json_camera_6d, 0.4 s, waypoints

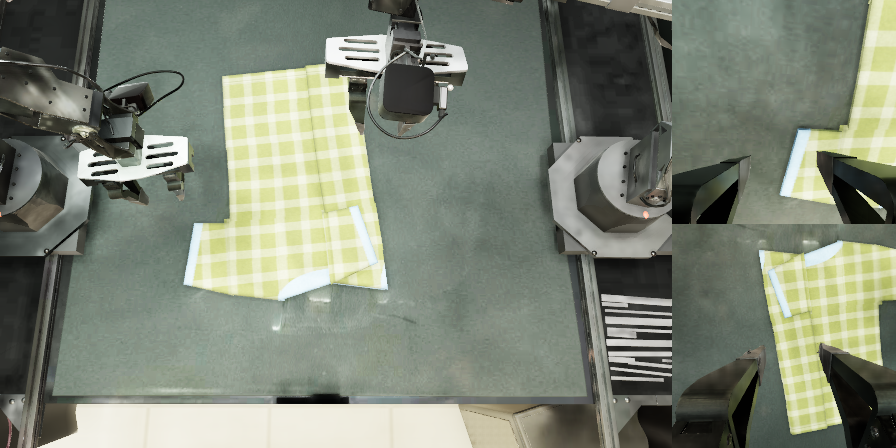R 56 -118 655, -10 64 76, -100 -5 -8, 39. L -263 -43 815, 12 34 93, 99 -15 -7, 46. Camera 862, 0 -28 -96
{"right": {"position": [0.056, -0.118, 0.655], "rotation": [0.014, 0.766, -0.643, -0.995, -0.052, -0.084], "gripper": 0.039}, "left": {"position": [-0.263, -0.043, 0.815], "rotation": [-0.113, -0.929, 0.352, 0.987, -0.146, -0.070], "gripper": 0.046}}

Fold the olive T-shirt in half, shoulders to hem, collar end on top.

{"right": {"position": [0.059, -0.048, 0.706], "rotation": [-0.483, 0.643, -0.595, -0.841, -0.530, 0.110], "gripper": 0.038}, "left": {"position": [-0.180, -0.070, 0.851], "rotation": [-0.108, -0.817, 0.566, 0.993, -0.119, 0.017], "gripper": 0.046}}
